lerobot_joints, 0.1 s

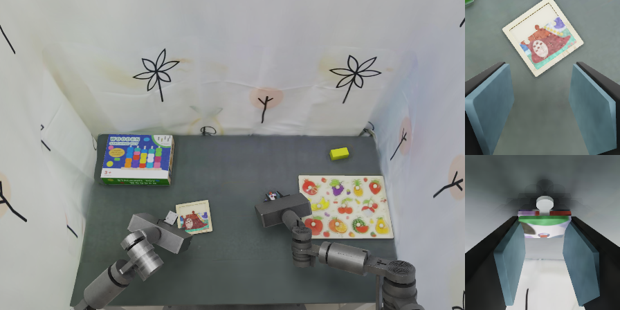R joints 135 -88 -4 57 4 -45 81, 527 -133 32, 65 18 -74, -26 97 0, 28. L joints -98 -97 146 -112 9 100 -27, 395 168 130, 38 -19 -90, -45 -90 0, 40. Camera 19 -17 1295, 47 1 -88, -1 -100 -2
{"right_j1.pos": 135.4, "right_j2.pos": -87.7, "right_j3.pos": -4.2, "right_j4.pos": 57.4, "right_j5.pos": 4.3, "right_j6.pos": -44.8, "right_j7.pos": 80.7, "right_grip.pos": 34, "left_j1.pos": -98.2, "left_j2.pos": -96.8, "left_j3.pos": 145.9, "left_j4.pos": -111.7, "left_j5.pos": 9.5, "left_j6.pos": 99.6, "left_j7.pos": -26.8, "left_grip.pos": 49}

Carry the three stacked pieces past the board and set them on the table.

{"right_j1.pos": 135.3, "right_j2.pos": -87.7, "right_j3.pos": -4.3, "right_j4.pos": 56.9, "right_j5.pos": 4.2, "right_j6.pos": -44.3, "right_j7.pos": 80.7, "right_grip.pos": 31, "left_j1.pos": -98.2, "left_j2.pos": -96.8, "left_j3.pos": 145.9, "left_j4.pos": -111.7, "left_j5.pos": 9.5, "left_j6.pos": 99.6, "left_j7.pos": -26.8, "left_grip.pos": 48}
